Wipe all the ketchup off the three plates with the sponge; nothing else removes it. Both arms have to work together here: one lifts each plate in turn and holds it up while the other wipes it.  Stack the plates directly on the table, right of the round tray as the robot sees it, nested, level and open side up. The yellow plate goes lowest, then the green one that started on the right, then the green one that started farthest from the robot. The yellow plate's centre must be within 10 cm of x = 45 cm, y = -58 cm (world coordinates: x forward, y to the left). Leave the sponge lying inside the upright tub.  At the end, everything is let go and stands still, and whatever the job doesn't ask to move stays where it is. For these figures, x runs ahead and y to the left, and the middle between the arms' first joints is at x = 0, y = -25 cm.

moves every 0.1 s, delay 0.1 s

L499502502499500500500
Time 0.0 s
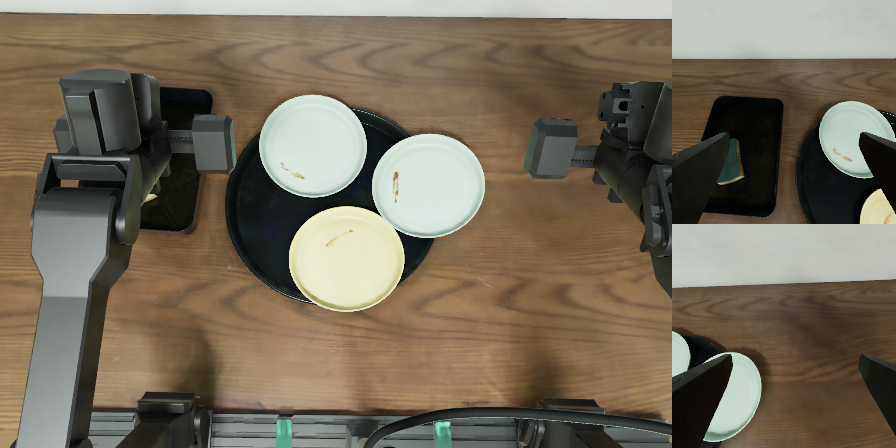C571 R576648334500563578600502499087 L448649336498566575600503500087

L495507507496499500500
L490514513491497500500
L484522518487495500500
L479530522483494500500
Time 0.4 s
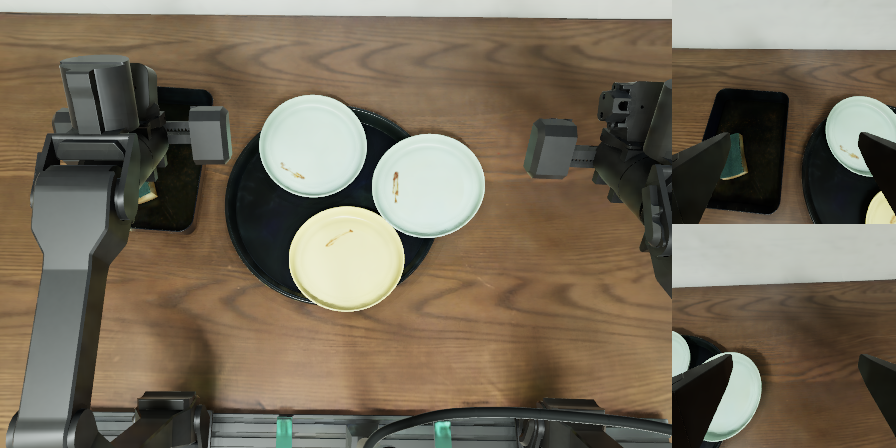C571 R576648334500563578600502499087 L445654339496572569600503503086

L474537524481494499500
L470543524479493498500
L468549521477493498500
L467553517476493497500
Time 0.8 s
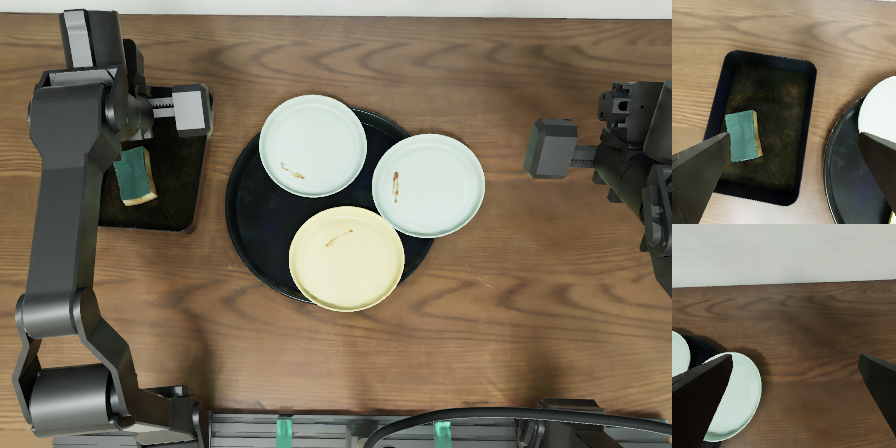C571 R576648334500563578600502499087 L435669348492588546599504511086

L466556512477493496500
L468555507479493495500
L470553502480493495500
L474548499482494495500
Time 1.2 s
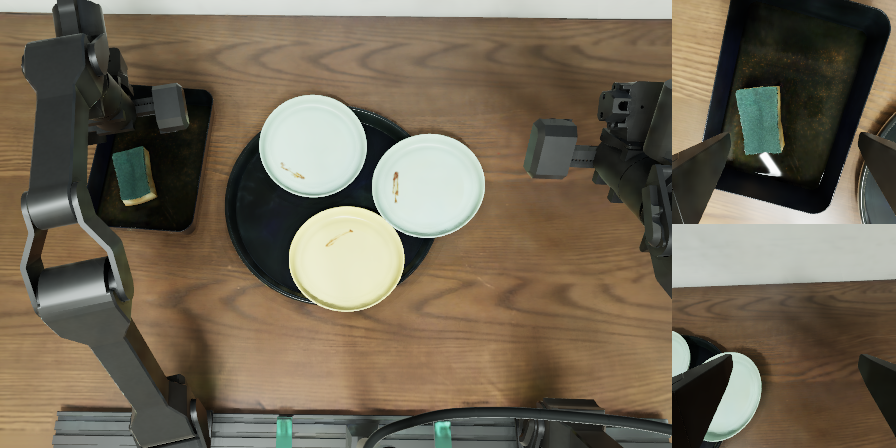C571 R576648334500563578600502499087 L422691351494599515598503520086

L479540497485495496500
L484530496489497497500
L491518497494498498500
L497506500
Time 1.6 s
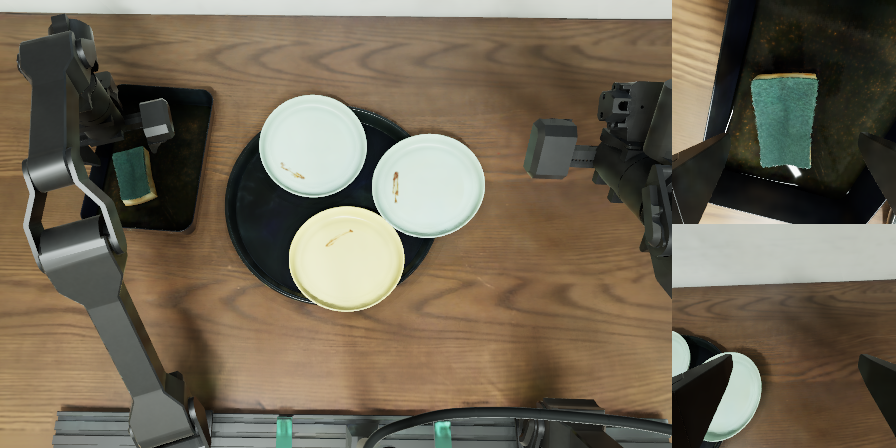C571 R576648334500563578600502499087 L414706349499600495597502525086

hold
hold
hold
hold
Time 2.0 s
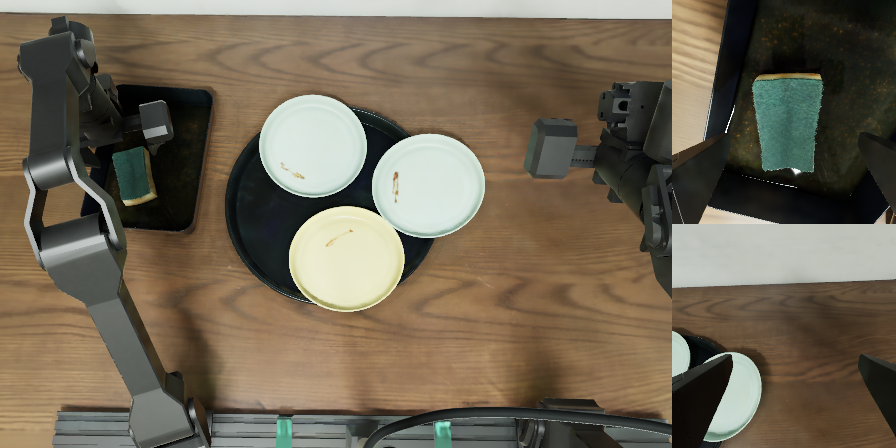C571 R576648334500563578600502499087 L414707350499600494597502525086

hold
R499501500
R496503500499501502500
R492506500498501505500
R487510500497502507500
R484513500496503508500
R479516499494503510500
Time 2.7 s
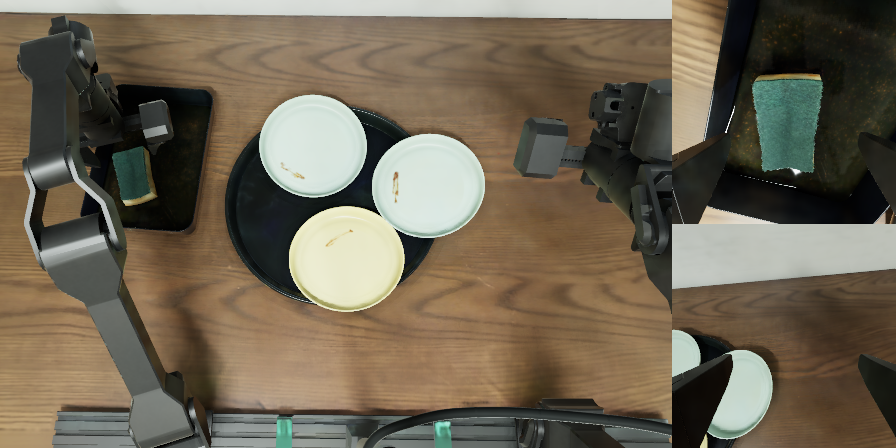C571 R572650334497565576600509497087 L414707350499600494597502525086

R477518499493504512500
R473520497492505513500
R470522495492506513500
R469524493491507514500
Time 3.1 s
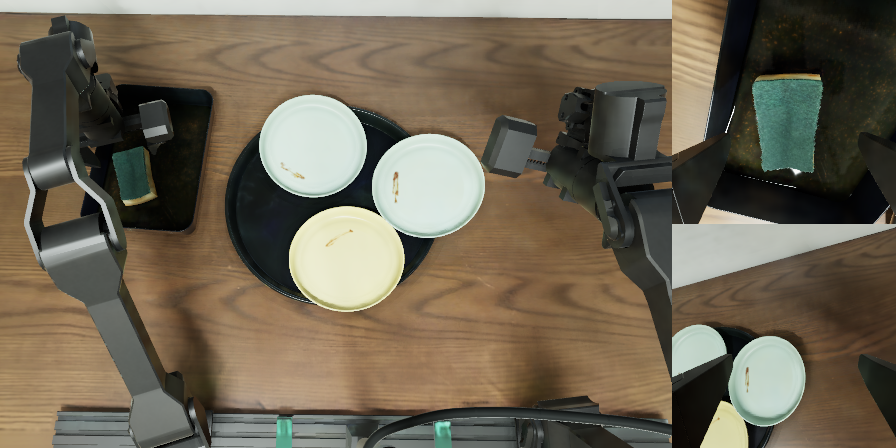C571 R562657333490571570596524489087 L414707350499600494597502525086

R467526491489508514500
R466526489488508513500
R466526486488509513500
R466528483487510512500
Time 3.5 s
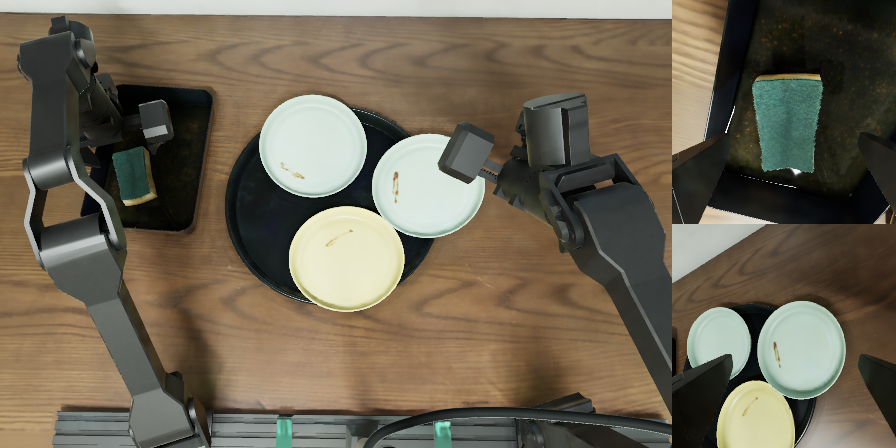C571 R549667329484578560588539474087 L414707350499600494597502525086

R466528481486511511500
R467527478486511510500
R469527476487512508500
R471526475487512507500
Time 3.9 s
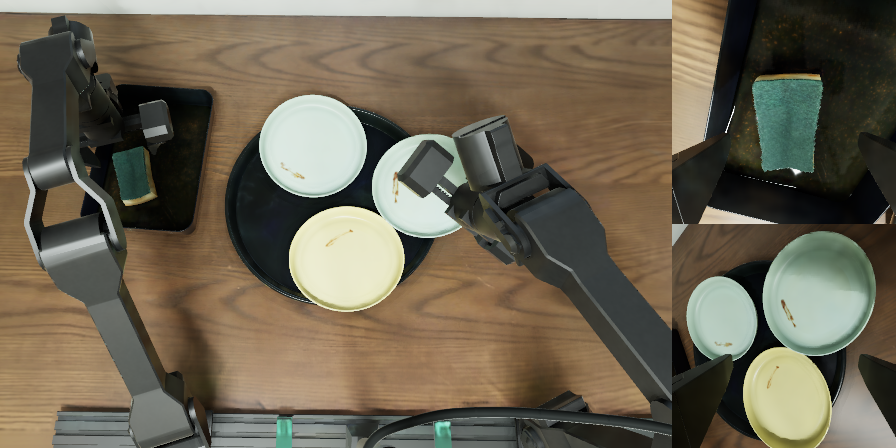C571 R535678321480586548577544453087 L414707350499600494597502525086

R474526474487512506500
R477524473488512505500
R479524472488512503500
R481522472489512502500
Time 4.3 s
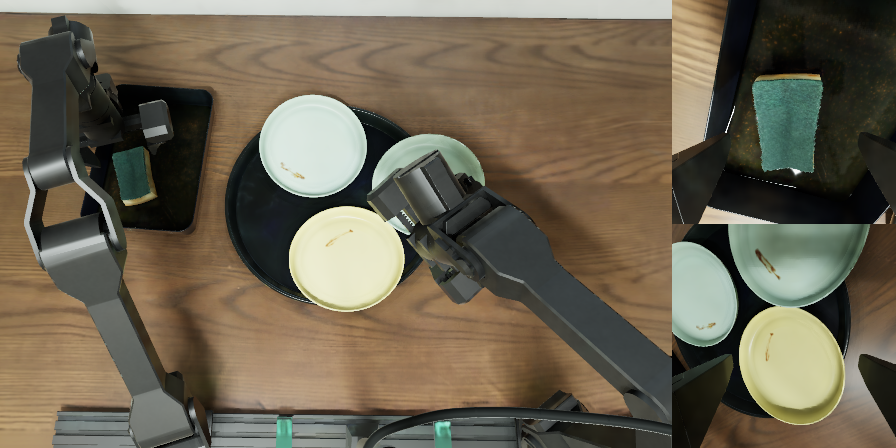C571 R525687310481591536564539434087 L414707350499600494597502525086

R485520474490512501500
R487519474492511501500
R489517476493510500500
R491515478494509500500
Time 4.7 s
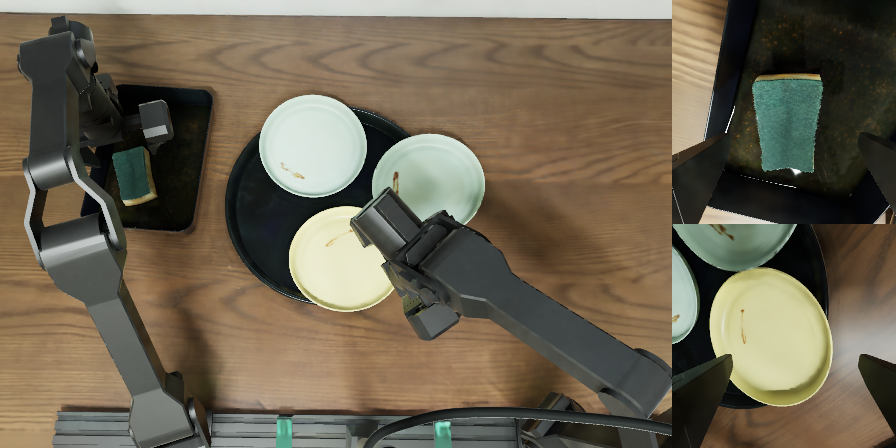C571 R518695300485595527552531420087 L414707350499600494597502525086

R494513481494509499500
R496511484495507499500
R496508488497506499500
R497507491498504499500
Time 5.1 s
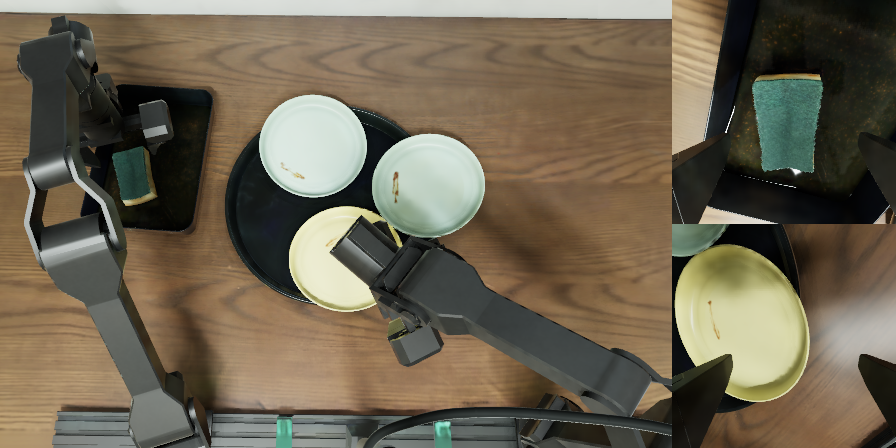C571 R516699293489597522543525413087 L414707350499600494597502525086

R499504495
R501502498
hold
hold
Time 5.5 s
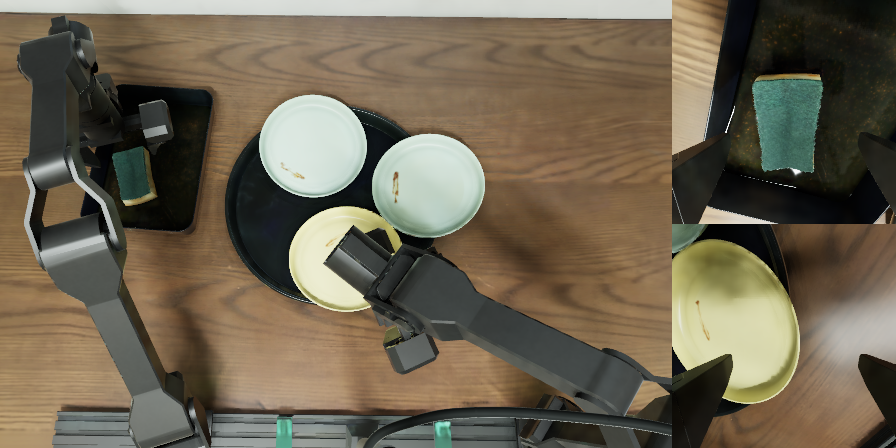C571 R515701291490597521541523412087 L414707350499600494597502525086

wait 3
R498505499500501501460 L499505500500499500490
R497512498500500501460 L499511500500499500490
R497515498501500501460 L500514501
R497515497501500501478 L499514501500498500500
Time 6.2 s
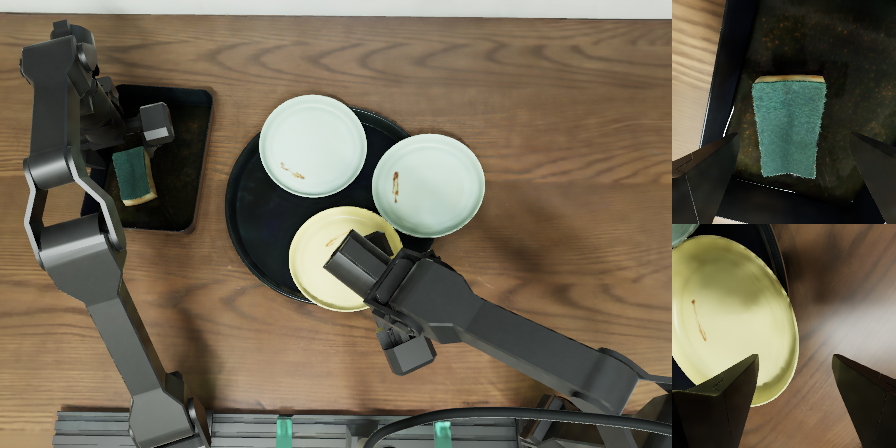C571 R515704291489597521540524412039 L414710350499600494597502526076

R497512498 L499511501
R497511501 L500512500
R498513503 L500513500
R498515503 L500515500
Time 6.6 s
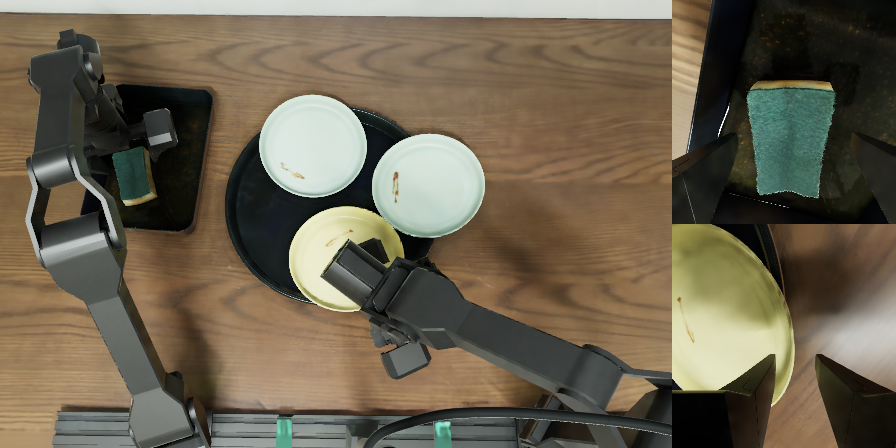C571 R513709290488597522540525412027 L414715350499600494596502528076

R498515503 L500515500
R498513502 L500513500
R499509502 L500508500
R499505501 L500505500
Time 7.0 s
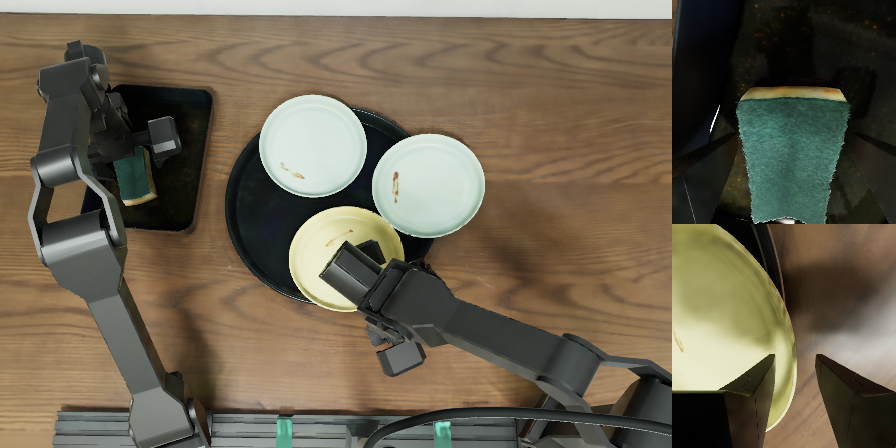C571 R513714291488597522540525412027 L414720349499600494596502528076

R500503500500500500473 L500502500500500500460
R500501500500500500473 L500501500500500500460
R500501500500500500487 L500500500500500500460
R500500500 L500500500500500500460
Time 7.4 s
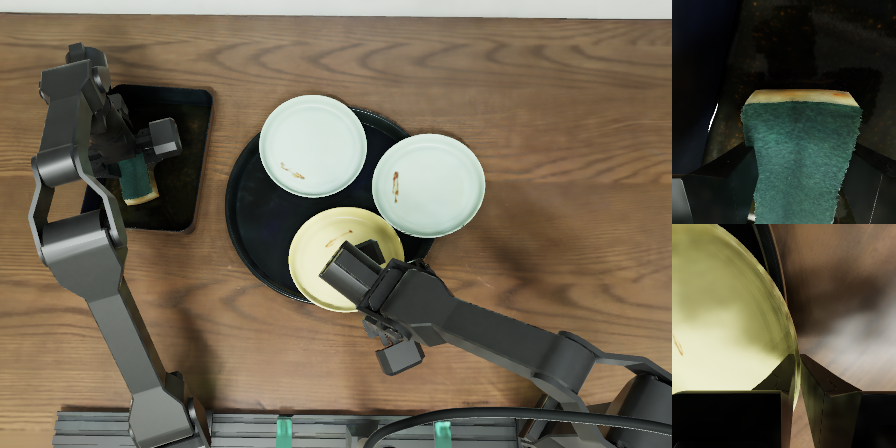C571 R513715292488597523539525412002 L414721349499600494596502528041

L500500500500500500461
L500500500500500500461
L500500500500500500461
R498494498 L501488500
R495488497 L503477501
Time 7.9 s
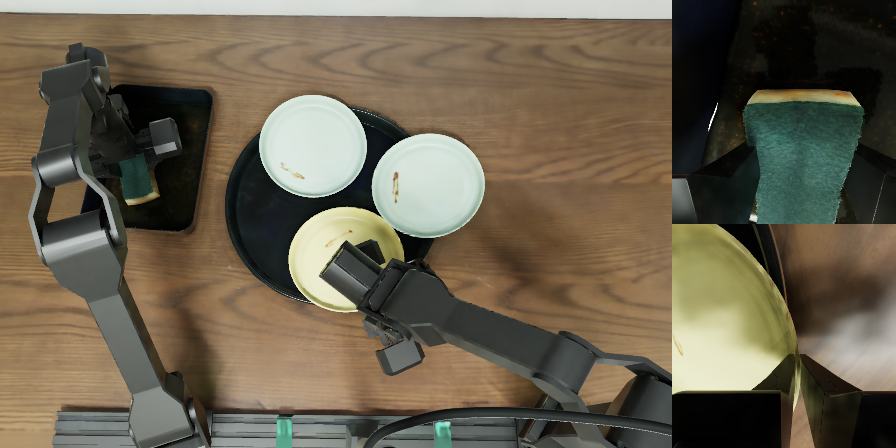C571 R513715292488597522540525412002 L414720350499600494596502528040

R496477506503495500499 L510460502501492497490
R501471515505491500499 L517448502500485494490
R505469522508486500499 L520447503500481492490
R507471524509484500499 L521451503500481492490
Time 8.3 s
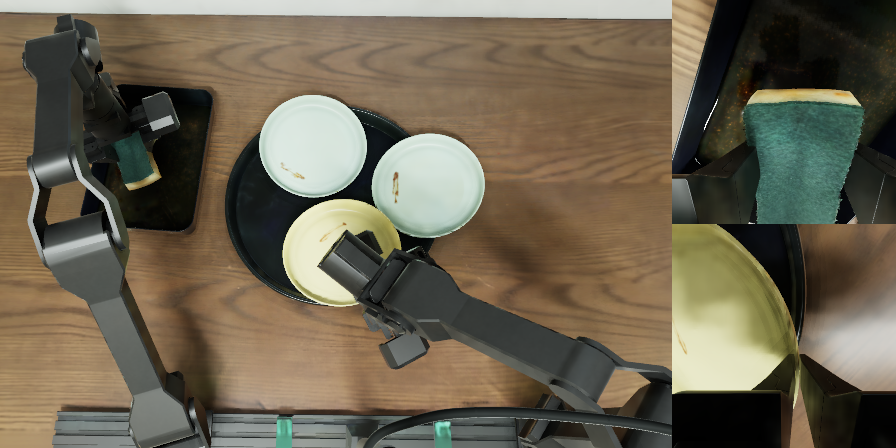C571 R512706294487596525547528416002 L419704351505600495591498540040

R506478520508486500499 L516466502502484493490
R505483516506490501499 L512476502504488495490
R504487513504492501499 L509481502505490496490
R505486514504492500499 L509480502504489497490
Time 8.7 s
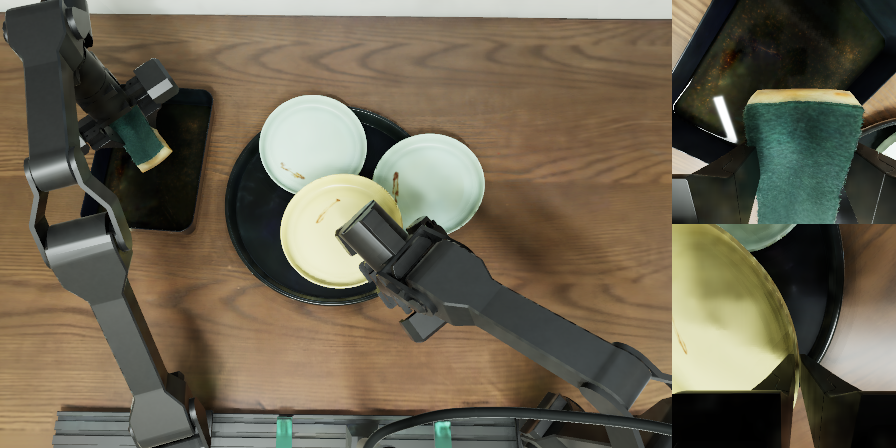C571 R515699302482594530561535429002 L425691352514599499581489558040

R505486514505491500499 L509480502504489496490
R505487514505491500499 L510481502504490496490
R505488514505492501499 L510481502504490495490
R505487515505492501499 L509481501504489496490
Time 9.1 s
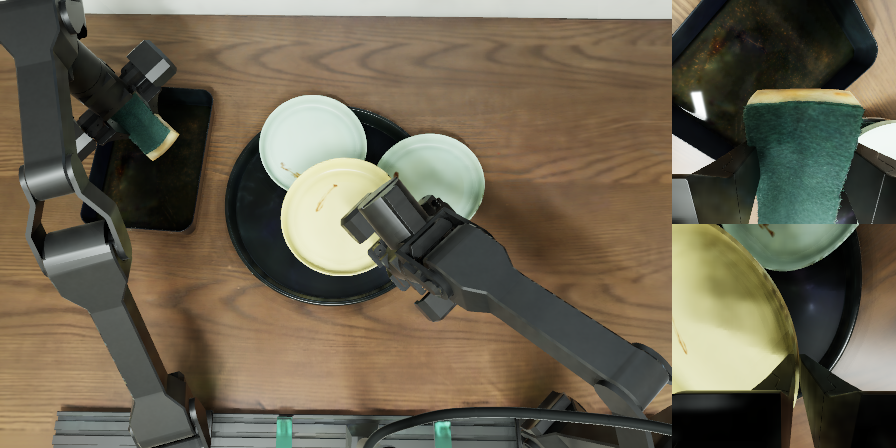C571 R518694307478592533569538439002 L429684353518598507571482568040

R506487515505492500499 L509481502504489495490
R505486515505492500499 L509481502503490495490
R506488514505491500499 L510481502503490495490
R505488513505491501499 L510481501503490495490
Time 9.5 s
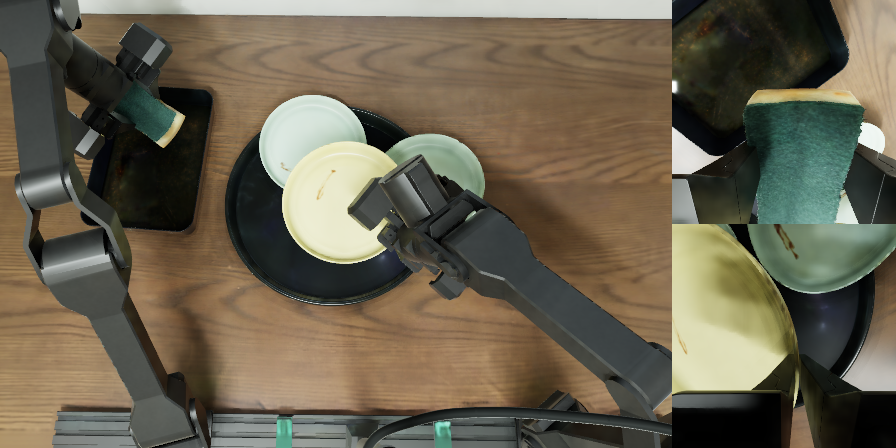C571 R520690312474590536575542449002 L433676354522596515558475577039

R504489512504493501499 L508485501502490494490
R504490510504495500499 L507488502501490494490
R503491509503495500499 L505490501501490494490
R503493509503495500499 L506489501501491494490
